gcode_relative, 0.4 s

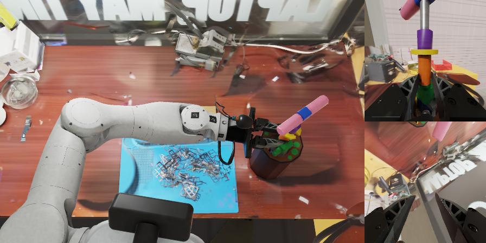R 500 -418 482, 69 8 -72, 30 88 38, 51. L 395 -281 254, 2 -100 0, -100 -2 -1, 26. Camera 0 -62 1121, 41 7 -91, 17 -98 0

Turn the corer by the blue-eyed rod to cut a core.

T1 G91 G1 X-18.9 Y17.2 Z-17.9 A1.0 B12.0 C-10.8 S51.7
T2 G91 G1 X0.0 Y0.0 Z0.0 A0.0 B0.0 C0.0 S0.0
